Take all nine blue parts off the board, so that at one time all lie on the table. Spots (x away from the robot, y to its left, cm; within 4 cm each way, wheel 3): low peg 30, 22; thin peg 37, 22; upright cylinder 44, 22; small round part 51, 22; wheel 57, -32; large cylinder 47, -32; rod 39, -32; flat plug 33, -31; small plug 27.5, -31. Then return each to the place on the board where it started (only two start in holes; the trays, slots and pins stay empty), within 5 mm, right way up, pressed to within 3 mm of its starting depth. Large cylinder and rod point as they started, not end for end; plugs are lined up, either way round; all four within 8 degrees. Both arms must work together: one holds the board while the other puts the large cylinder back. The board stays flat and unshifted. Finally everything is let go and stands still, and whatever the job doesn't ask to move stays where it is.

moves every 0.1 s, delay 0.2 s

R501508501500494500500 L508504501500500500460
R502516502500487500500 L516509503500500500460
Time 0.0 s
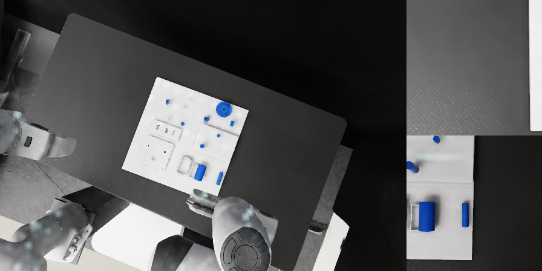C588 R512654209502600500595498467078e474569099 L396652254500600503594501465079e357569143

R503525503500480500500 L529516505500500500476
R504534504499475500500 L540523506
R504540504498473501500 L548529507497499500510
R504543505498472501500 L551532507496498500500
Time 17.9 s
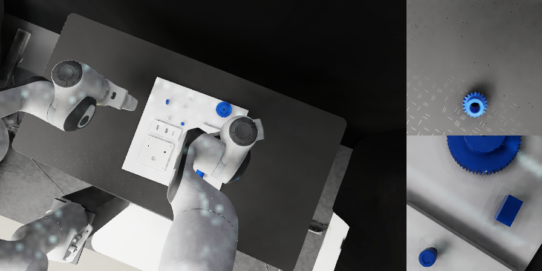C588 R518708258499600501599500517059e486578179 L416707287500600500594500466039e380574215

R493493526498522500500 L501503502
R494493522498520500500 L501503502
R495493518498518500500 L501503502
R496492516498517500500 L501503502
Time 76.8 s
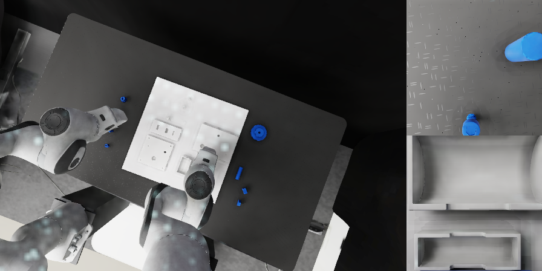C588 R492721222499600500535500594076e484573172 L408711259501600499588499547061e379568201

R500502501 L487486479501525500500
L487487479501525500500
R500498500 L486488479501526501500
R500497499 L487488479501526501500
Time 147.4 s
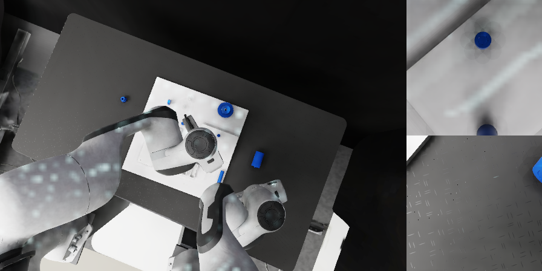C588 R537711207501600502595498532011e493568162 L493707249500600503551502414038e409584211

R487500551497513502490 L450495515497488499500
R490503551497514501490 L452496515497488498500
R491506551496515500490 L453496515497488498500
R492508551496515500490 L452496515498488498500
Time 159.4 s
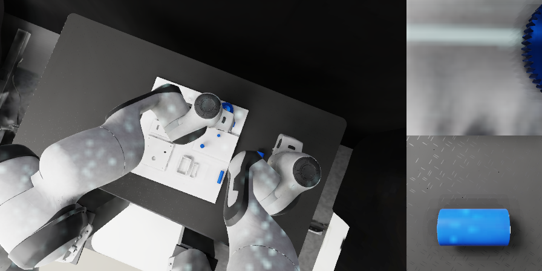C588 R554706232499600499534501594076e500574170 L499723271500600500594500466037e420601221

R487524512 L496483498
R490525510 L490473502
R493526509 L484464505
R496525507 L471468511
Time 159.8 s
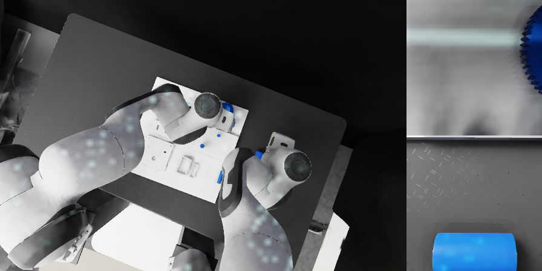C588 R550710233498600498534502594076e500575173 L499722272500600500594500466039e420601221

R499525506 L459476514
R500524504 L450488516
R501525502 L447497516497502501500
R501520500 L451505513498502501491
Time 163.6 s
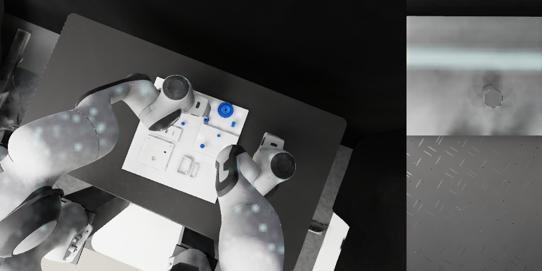C588 R547724234499600500534500594076e503583183 L478724284500600500594500466013e411597226

hold
L500499500500500500496
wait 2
L502499499
L502499499
L502499499
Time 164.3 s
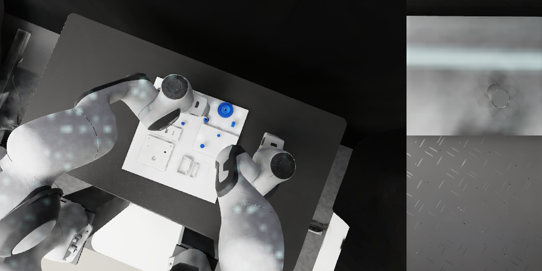C588 R547724234499600500534500594076e503583183 L477724284500600499594500466008e410597226

L502499499
L502499499
L502499499
L502499499
L502499499
L502499499
L502499499
L502499499
L502499499
L502499499
L502499499
L502499499
L502499499
L502499499
L502499499
L502501499501500500492
L501502498501500500492
L501504498501500500492
L500505497
L500505497
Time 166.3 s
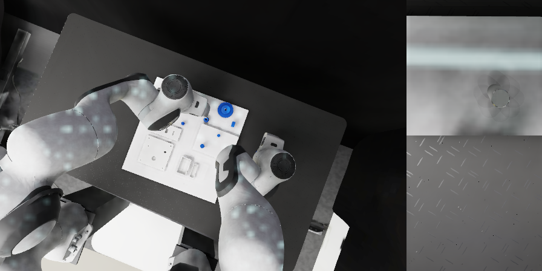C588 R547724234499600500534500594076e503583183 L477724284500600499594500466008e410597226

L500505497
L500505497
L500505497
L500505497
L500505497
L500505497
L500505497
R500500500499500500460 L500505497
R500500500499500500460 L500505497
R500500500500500500460 L500505497
R500500501500500500460 L500505497
R501500501500500500460 L500505497
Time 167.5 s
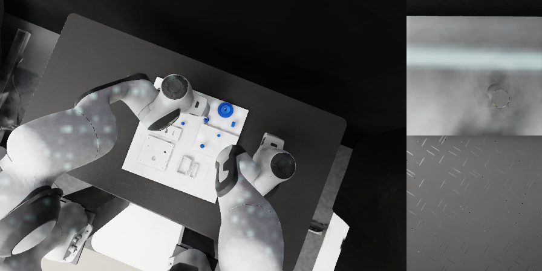C588 R547724234499600499534501594060e503583183 L477724284500600499594500466008e410597226

R501500501500500500460 L500505497
L500505497
L500505497
L500505497
L500505497
L500505497
L500505497
L500505497
L500505497
R499492499 L500505497
R498485497 L500505497
R492474495 L500505497
R485464494 L500505497
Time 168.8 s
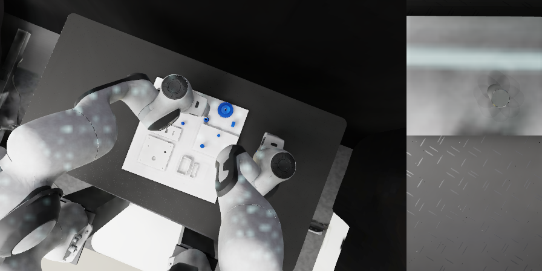C588 R547724234499600500534501594060e502583182 L477724284500600499594500466008e410597226

R471465490 L500505497
R459469486 L500505497
R451479481 L500505497
R448486479 L500505497
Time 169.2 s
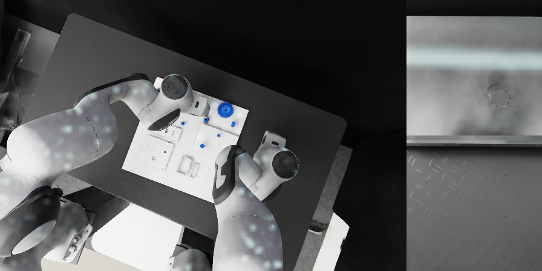C588 R546718235499600499534501594060e500579179 L477724284500600499594500466008e410597226

R449492478 L500505497
R452494479 L500505497
R454495480 L500505497
R454496481502501498490 L500505497
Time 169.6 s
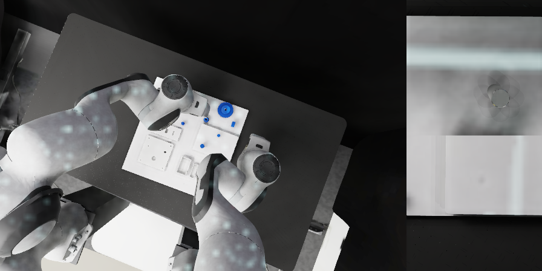C588 R530713232498600498534503594060e494574172 L477724284500600499594500466008e410597226

R454495481502501498490 L500505497
R454495482502501498490 L500505497
R453496482 L500505497
R453496482502500498490 L500505497
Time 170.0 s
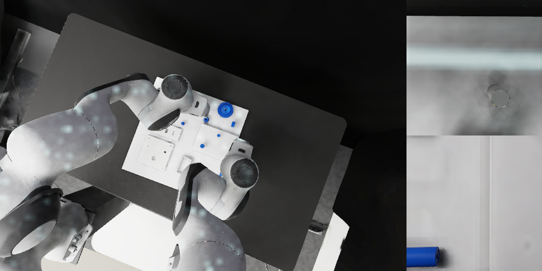C588 R517713228498600497535503594060e490571168 L477724284500600499594500466008e410597226

R454500482503500498490 L500505497
R456502483503500499490 L500505497
R467502486 L500505497
R475508488 L500505497
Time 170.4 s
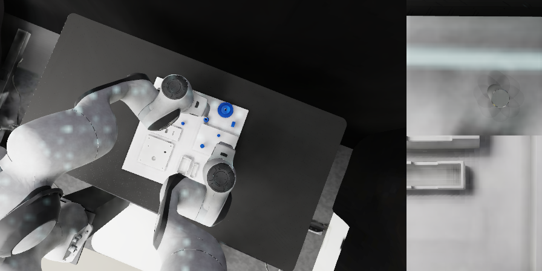C588 R504714225499600497535503594060e486570166 L477724284500600499594500466008e410597226

R482511490 L500505497
R486514491 L500505497
R492517493 L500505497
R498520494 L500505497
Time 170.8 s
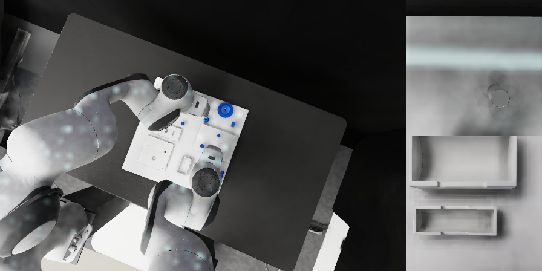C588 R495715223499600498535502594060e484570166 L477724284500600499594500466008e410597226

R503518495 L500505497
R503514497 L500505497
R500510500 L500505497
R499507502 L500505497
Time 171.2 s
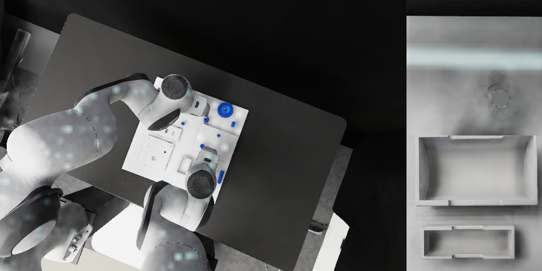C588 R493718221498600498536502593060e483571168 L477724284500600500594500466008e410597226

R499505503 L500505497
R500505503 L500505497
R501505502 L500505497
R501505502 L500505497
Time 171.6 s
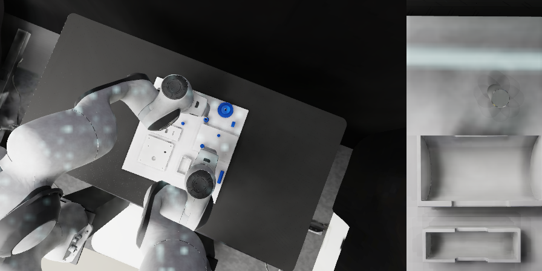C588 R492719221499600498536502593060e483572169 L477724284500600500594500466008e410597226

R501506502 L500505497
R501506501 L500505497
R501505500 L500505497
R501504500 L500505497
R501504501 L500505497
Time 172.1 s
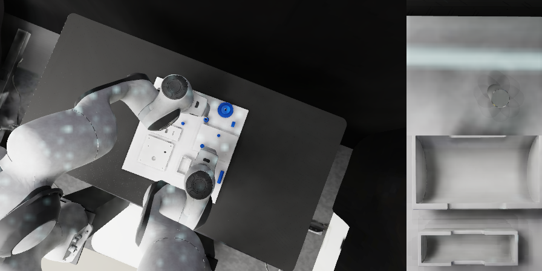C588 R492720221499600500536501593060e482572170 L477724284500600500594500466008e410597226

R500504501 L500505497
R499504501 L500505497
R500505501 L500505497
R501503501 L500505497
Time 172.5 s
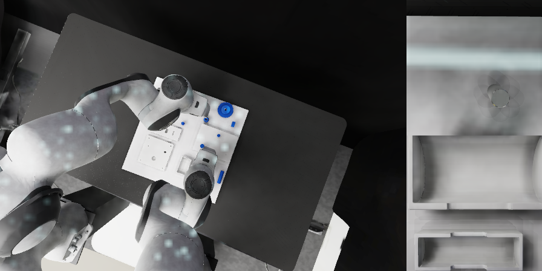C588 R492722221500600500535501594060e482573172 L477724284500600500594500466008e410597226

R501502501 L500505497
R501500501 L500505497
L500505497
L500505497
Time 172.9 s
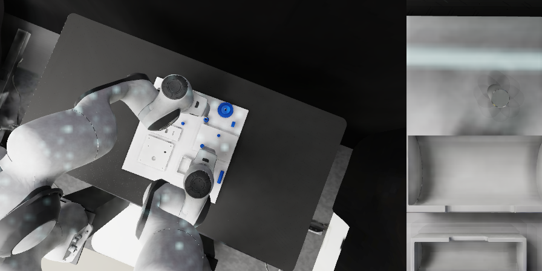C588 R492723221500600500535501594060e482574174 L477724284500600500594500466008e410597226

L500505497
L500505497
L500505497
L500505497
L500505497
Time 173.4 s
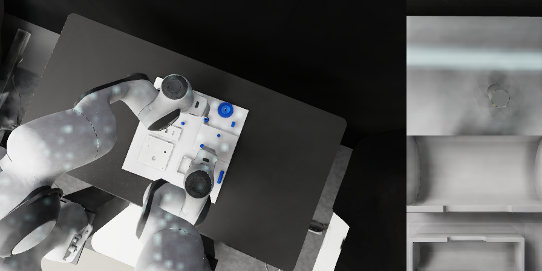C588 R492723222500600500535500594060e482574174 L477724284500600500594500466008e410597226

L500505497
R500499499500500500519 L500505497
R500499499500500500519 L500505497
R500499499500500500519 L500505497
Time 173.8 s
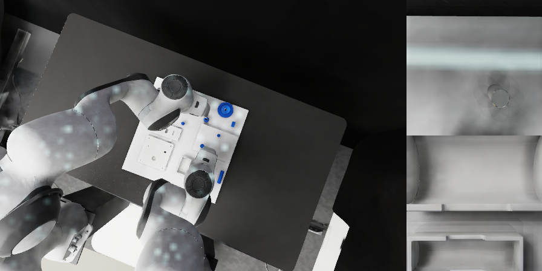C588 R492723222500600500535500594060e482574174 L477724284500600500594500466008e410597226

L500505497
L500505497
L500505497
L500505497
